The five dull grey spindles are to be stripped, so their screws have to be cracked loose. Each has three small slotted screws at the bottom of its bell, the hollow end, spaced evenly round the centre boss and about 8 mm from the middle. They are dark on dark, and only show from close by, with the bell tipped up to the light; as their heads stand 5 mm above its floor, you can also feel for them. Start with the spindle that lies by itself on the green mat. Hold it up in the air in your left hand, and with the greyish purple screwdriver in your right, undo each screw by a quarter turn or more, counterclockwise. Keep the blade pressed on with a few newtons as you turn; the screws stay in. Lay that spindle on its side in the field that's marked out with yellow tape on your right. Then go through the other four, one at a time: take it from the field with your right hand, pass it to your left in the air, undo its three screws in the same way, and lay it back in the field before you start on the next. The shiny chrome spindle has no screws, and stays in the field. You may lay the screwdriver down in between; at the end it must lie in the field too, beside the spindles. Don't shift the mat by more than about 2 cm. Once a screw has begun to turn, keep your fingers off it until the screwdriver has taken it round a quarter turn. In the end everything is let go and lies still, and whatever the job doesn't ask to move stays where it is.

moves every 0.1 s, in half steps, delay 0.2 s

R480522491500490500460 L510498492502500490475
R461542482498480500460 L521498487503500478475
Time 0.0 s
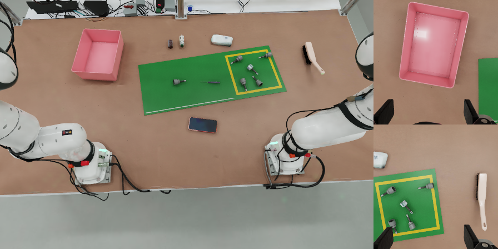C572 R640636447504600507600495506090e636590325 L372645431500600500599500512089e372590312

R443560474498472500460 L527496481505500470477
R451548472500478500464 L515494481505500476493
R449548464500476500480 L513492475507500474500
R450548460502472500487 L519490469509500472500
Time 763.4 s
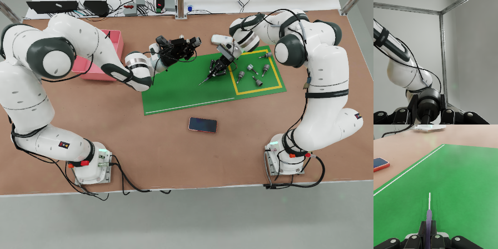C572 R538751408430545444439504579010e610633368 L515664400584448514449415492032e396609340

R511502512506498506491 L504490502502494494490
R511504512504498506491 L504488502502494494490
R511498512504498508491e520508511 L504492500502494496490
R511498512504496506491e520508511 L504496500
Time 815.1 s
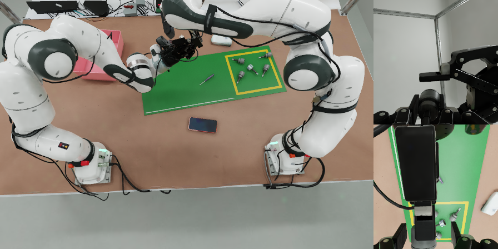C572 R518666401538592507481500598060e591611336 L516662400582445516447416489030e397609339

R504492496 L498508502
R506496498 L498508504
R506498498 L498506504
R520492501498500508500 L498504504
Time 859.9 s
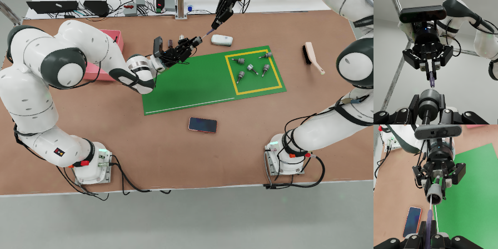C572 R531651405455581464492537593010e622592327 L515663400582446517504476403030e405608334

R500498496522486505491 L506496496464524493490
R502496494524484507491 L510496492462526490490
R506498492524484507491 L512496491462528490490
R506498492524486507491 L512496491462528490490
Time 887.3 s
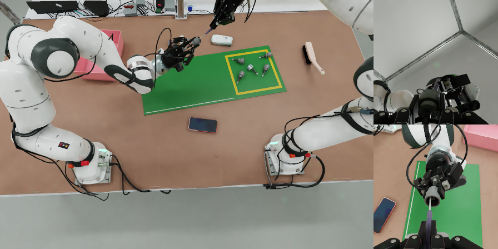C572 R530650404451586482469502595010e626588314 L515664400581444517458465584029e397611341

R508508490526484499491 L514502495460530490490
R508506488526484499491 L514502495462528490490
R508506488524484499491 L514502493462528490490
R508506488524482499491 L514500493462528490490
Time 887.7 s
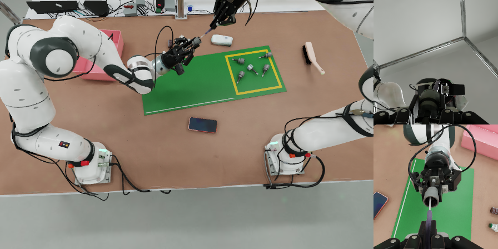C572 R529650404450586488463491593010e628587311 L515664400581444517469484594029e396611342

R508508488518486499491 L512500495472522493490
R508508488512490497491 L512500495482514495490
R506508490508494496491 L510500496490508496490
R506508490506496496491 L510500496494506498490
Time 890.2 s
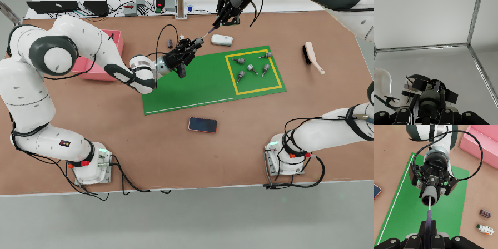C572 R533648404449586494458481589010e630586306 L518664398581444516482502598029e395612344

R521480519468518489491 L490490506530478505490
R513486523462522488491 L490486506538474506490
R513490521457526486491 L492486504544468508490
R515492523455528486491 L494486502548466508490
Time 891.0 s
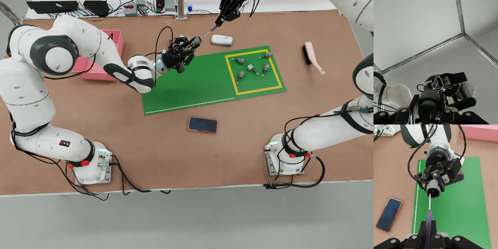C572 R535648406453585478480514597010e626588317 L515664400581443517461470587029e395613344

R514484511464522493491 L500482500514490503490
R516482509478512495491 L500480500510492500490
R516480505488504498491 L500480500508494500490
R516478501492502498491 L500480500506494500490
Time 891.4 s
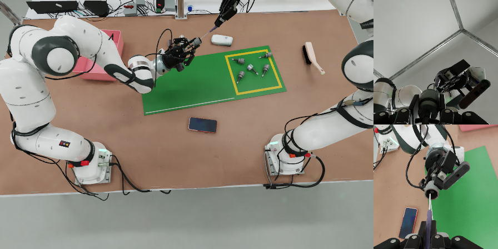C572 R534649407452581467494534594010e624591324 L515665400581444516456460581029e396613344

R516478499494500498491 L500484500504494502490
R516478499494500498491 L500486502
R514484501 L498492500
R510490502
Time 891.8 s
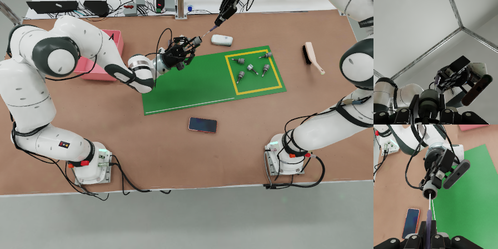C572 R535648407452581466496537593010e624591326 L516663400581443516455458579029e397612343

R506498504 L496508498
L496510498
R498504500 L498508498
hold
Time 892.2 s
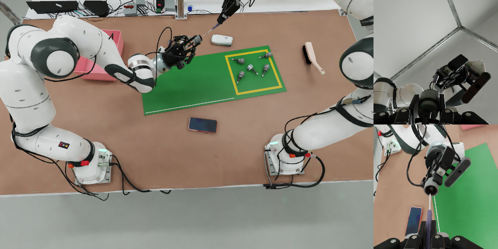C572 R536646407453581465496538592010e624591326 L516662400581443516454458578029e397611341

hold
hold
hold
hold
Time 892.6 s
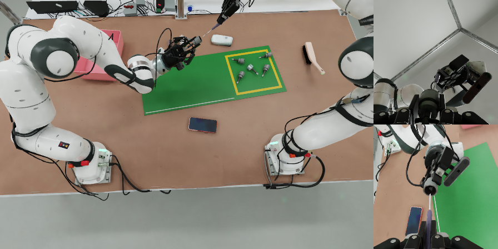C572 R536647407453581464496539592010e624592327 L516663400581444517454458578029e397611341

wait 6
R496500496
R492500496
R488502494
R486506495498502500491
R486508497
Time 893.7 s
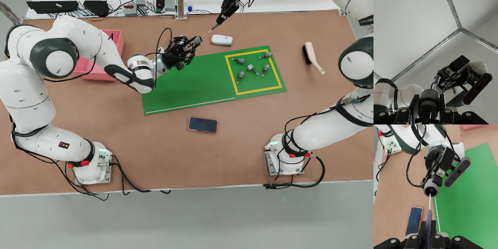C572 R536647407453580464496539592010e624592327 L516662400581444517454457578029e397610341

R488512499
R490516502
R492518504
R496522504
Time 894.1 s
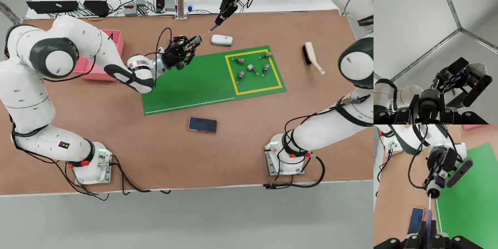C572 R534647406453580463496539592010e624592327 L516662400581444517454458578029e397610341

R496524504
R496522504
R496520504
R494518504
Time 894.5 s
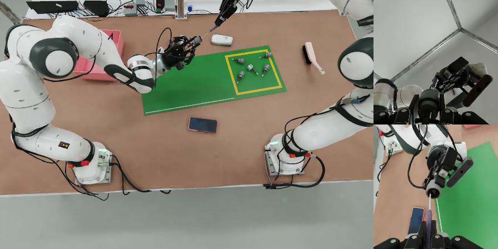C572 R534648405453580463496540592010e624592327 L516662400581444517454458578029e397610341

R494518504
R494518504
R494518502
R494516504
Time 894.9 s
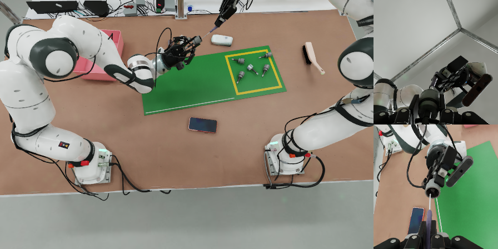C572 R534649405453580463496540592010e624592327 L516662400581444517454458578029e397610341

R494514504
R494514504
R494512504
R496512502
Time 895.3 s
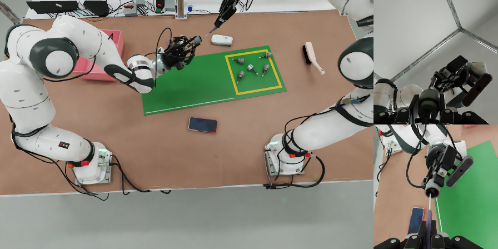C572 R534649405453580463497540592010e623592327 L516662400581444517454458578029e397610341

R498508500
R500504500
hold
hold
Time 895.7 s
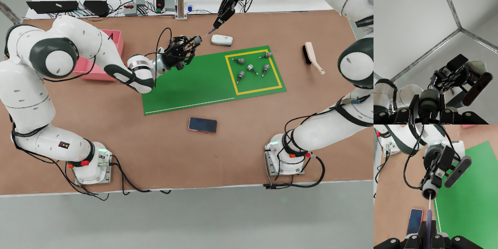C572 R533651406453580464498540592010e623592327 L516662400581444517454458578029e397610341

hold
hold
R502500500
R500500500
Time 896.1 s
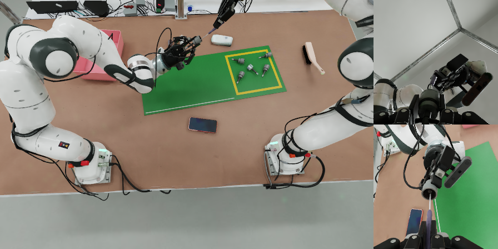C572 R533651406453580464497540592010e623592327 L516662400581444517454458578029e397610341

R500502500
R500504500
R498504500
R498506500
R498506500
R496506498
R496506498
R496504498
hold
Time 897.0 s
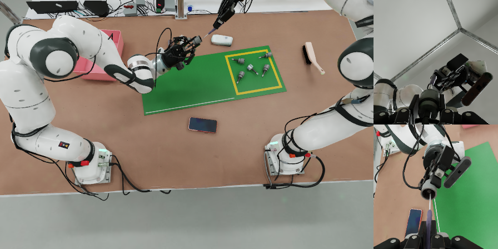C572 R533652406452580464497539592010e623592327 L516663400581444517454458578029e397611341

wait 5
R496502500
R496502500
R494504498
R494504498
R494504498
R492504498
R492504498
R492504498
R494504498
R494504498
R494504498
R494504498
R494504498
R494504498
R494504498
R504496500
R514488503
R520484503
R526480505
R524478503
R522476503
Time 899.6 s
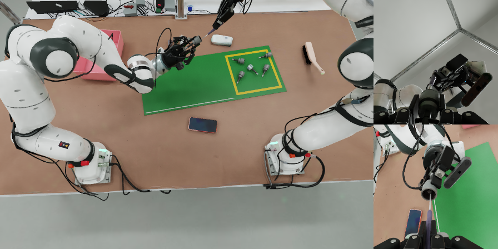C572 R533652406452580464497539592010e623592326 L515663400581444517454458578029e397611341

R516480503
R512484502 L498504500
R510488502496498498491 L498506500
R506490502 L498506500
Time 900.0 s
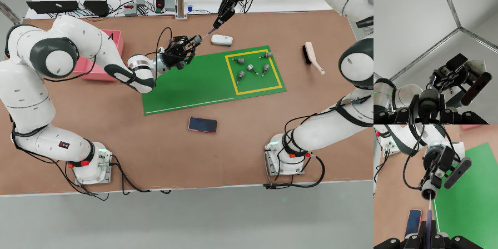C572 R533651406452580464497539592010e623591326 L516662400581443517454458578029e397611341

R506492502 L498506500
R506492502 L498506500
R504494502 L498506500
R504496502 L498506500
R504496502 L498506500
R504496502 L498506500
R504496502 L498504500
R504494502
R504492502
R504492504
R504494506
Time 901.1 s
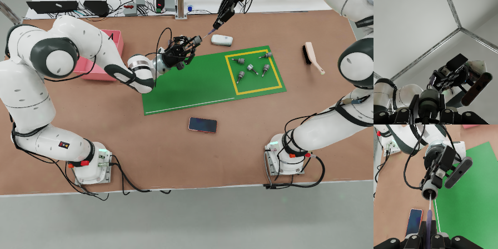C572 R533651405453580463496540592010e623592327 L516662400581443517454458578029e397611342

R504498508
R506500506
R506500504
R508500502
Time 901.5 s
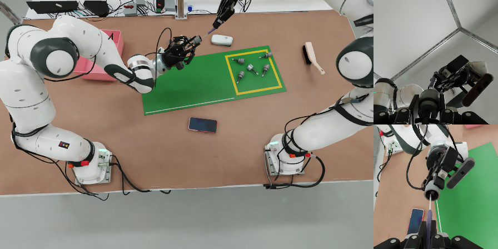C572 R533651405453580462495540591010e623592328 L516662400581443517454458578029e397611342

R508500502
R506500500
R504500500
hold
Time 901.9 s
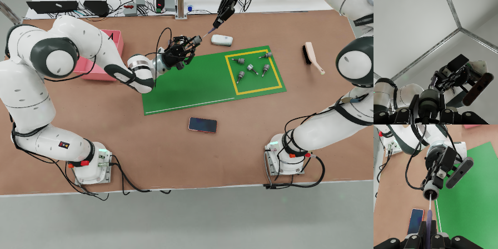C572 R533651406453580462496541591010e623592328 L516662400581443517454458578029e397611342

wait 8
R500502498
R498504498
R498506498
R498506498
R496508498
R496508498
R496510498
R494512498
R494512498
R492512498
R494512498
R494512498
R494512498
R494512498
R494512500
R496510502
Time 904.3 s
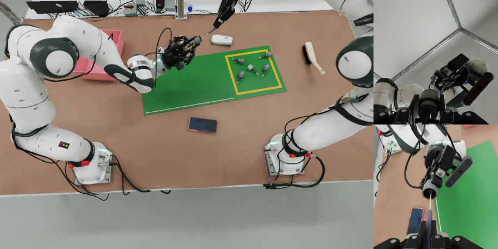C572 R533651406453580462496541591010e623592328 L516662400581444517454458578029e397611341

R496506502
R498502502
hold
hold
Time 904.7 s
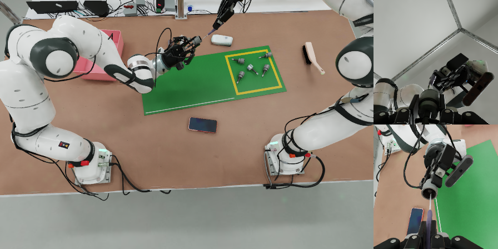C572 R533652406454580462496541591010e623592328 L515663400581444517454458578029e397611341

hold
R504496502
R510492504
R514488505
R516482505
R514482503
R512480501
R510480500
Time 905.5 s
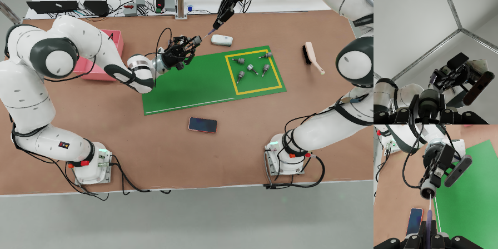C572 R533652406453580463497541591010e623592328 L516662400581444517455457578029e397610341

R508482500 L498502504
R506484500498498502491 L498502504
R506486500 L498502504
R504488500 L498502504
R504490500 L498502504
R504490500 L498502504
R504492500
R502492500
R502494500
R502494500
R502494500
R502494500
R502494500
R502494500
R502494500
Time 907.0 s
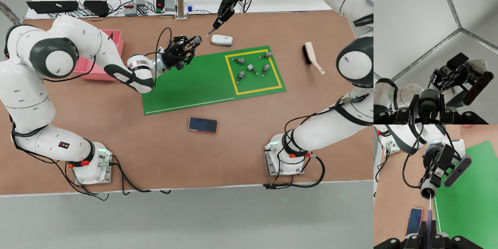C572 R533652406453580463497540591010e623592328 L516662400581444517454457578029e397610341

R502494500
R502494500
R500494502
R498496502
R496498502
hold
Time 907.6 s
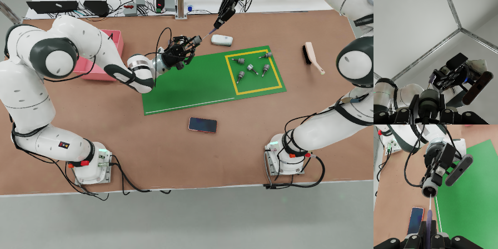C572 R534651406454580462496541591010e623592328 L515662400581444517454458578029e397610341

hold
hold
hold
hold
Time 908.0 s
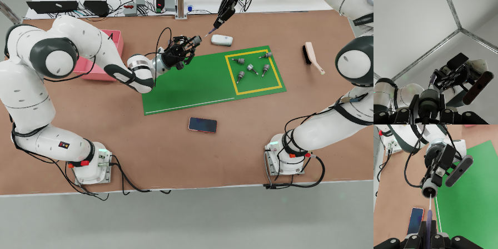C572 R533651406453580462496541591010e623592328 L515662400581444517454458578029e397610341

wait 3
R498500500
R498502500
R498504500
R496504500
R496506500
R496506500
R494508500
R494508500
R494508500
R496506500
R496506502
R496504502
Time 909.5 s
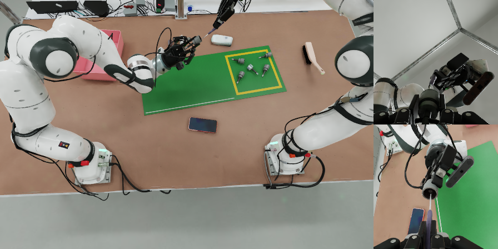C572 R533652406453579461495542591010e623593329 L515662400581444517454458578029e397610341

R498504502
R498502502
hold
hold
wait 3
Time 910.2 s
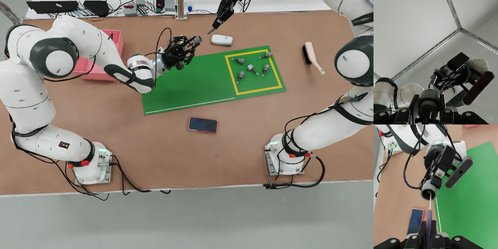C572 R532652406453579462495541591010e623593329 L515662400581444517454458578029e397611341

R498504498
R498504498
R496504496
R496504496
R496504498
R496504496
R496504496
R496504496
R496504496
R496504496
R496504496
R496502496
R496502496
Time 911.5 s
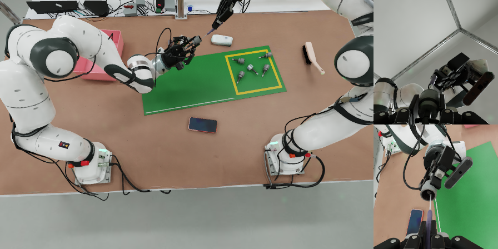C572 R532653406453579462496541591010e622593329 L515663400581444517454458578029e397611342

R496502496 L502498498
R496502496 L502498498
R496502496 L502498498
R496502496506496502491 L502498500490508498490
R496500496512492502491 L502498500480516495490
R496500496518488505491 L502498500470522493490
R496498492520486503491 L504498500464526491490
R498498490522486503491 L506498498462528490490
R499498488524486501491 L508498496462530490490
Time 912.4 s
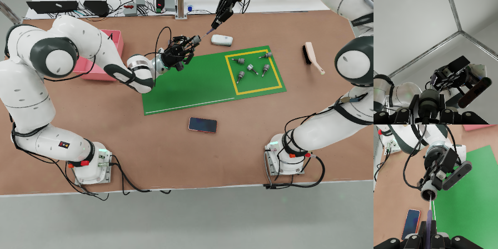C572 R531653407452580464491537593010e623592328 L515663401581444518458466584029e396611342

R499500488524486501491 L508500496462530490490
R501500488524484501491 L510500496462530492490
R501500488524484501491 L510500496462530492490
R502500488524484501491 L510500496462530492490
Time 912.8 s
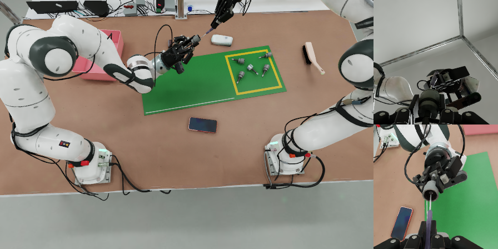C572 R531652407452582469484527595010e623591325 L514663401580443519467484593029e396611343

R502502488524486501491 L512502499462532492490
R502502488524486501491 L512502499462532492490
R504502488524486501491 L514502499462532492490
R504502490524484501491 L514502499462530494490
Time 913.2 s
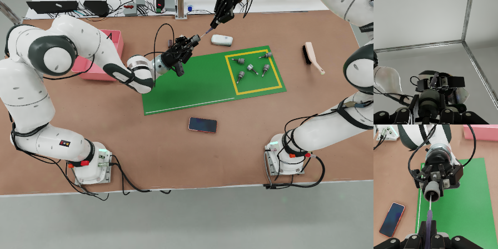C572 R530652407452584474477516596010e624590322 L514663401580442519479503598029e395612344

R506502490524484501491 L516502499462530494490
R506502490522486499491 L516502501462530494490
R506502490522486499491 L516502501462532494490
R506502488524486499491 L516504499462532494490
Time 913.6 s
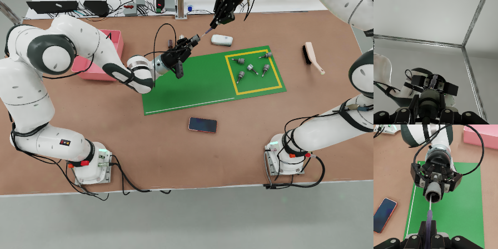C572 R530651406451585480470505595010e625589318 L514663402579442520492522597029e394612344

R506502488524484501491 L516504499462532492490
R506502488524484501491 L516504499462532492490
R506502488524484501491 L518504499462532492490
R506502488524486499491 L516504501462530494490
